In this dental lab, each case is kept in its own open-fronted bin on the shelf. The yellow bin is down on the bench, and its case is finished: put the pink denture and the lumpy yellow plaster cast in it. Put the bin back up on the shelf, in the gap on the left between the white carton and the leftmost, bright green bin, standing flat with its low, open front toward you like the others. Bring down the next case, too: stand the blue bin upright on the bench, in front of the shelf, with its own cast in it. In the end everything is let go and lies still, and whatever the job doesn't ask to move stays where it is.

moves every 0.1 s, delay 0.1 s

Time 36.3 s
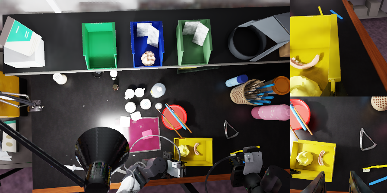C584 R591694216493587549599501513029 L560744199594534498499498400003

L475454476501495497498
L459456484503491496498
L449459491504487495498
L441465496505484494498
L437471500505483494498
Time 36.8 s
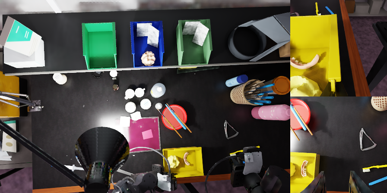C584 R591694216493587549599501513029 L546737188592538504506495400003

L434475509505481495498
L433477514505479496498
L434476517505479495498
L435476518506479495498
L436478520506478495498
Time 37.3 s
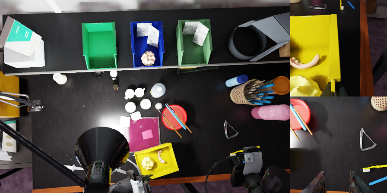C584 R591694216493587549599501513029 L520735190589538526530496405003

L436480521506478496498
L436481522505478497498
L436483522505479497498
L436481522505479497498
L437481520505480498498
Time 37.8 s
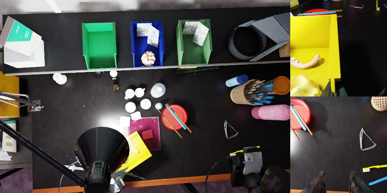C584 R591694216493587549599501513029 L494731199578536551556497417003

L439478519505480498498
L441475519506481498498
L443472518506482498498
L445470518507483498498
L449463523508484499498
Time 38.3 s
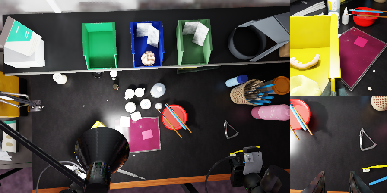C584 R591694216493587549599501513029 L468726208558538572579495439003

L452454528510485499498
L457447536512486500498
L461445541512486500498
L469451547509487501498
L472454551508487501498
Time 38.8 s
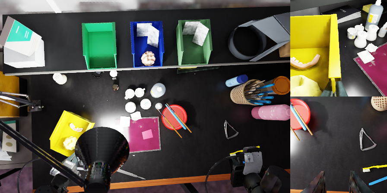C584 R591694216493587549599501513029 L449715221539535585591496459003

L477454556508486501498
L480453558509486500498
L483454555510487500498
L485456550510488500498
L489459541509490501498
